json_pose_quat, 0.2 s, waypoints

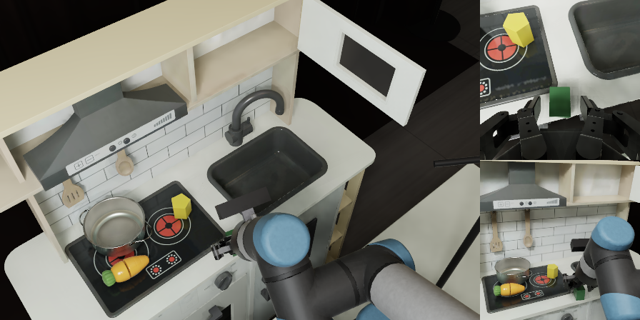R 321 58 39, 53 -12 -84, -23 -97 0, 50. Camera -91 380 914, 50 -40 -77, -62 -78 0
{"arm": {"position": [0.321, 0.058, 0.039], "rotation": [0.032, 0.952, -0.111, 0.283], "gripper": 0.050}}

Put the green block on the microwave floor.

{"arm": {"position": [0.323, 0.058, 0.034], "rotation": [0.032, 0.953, -0.111, 0.280]}}
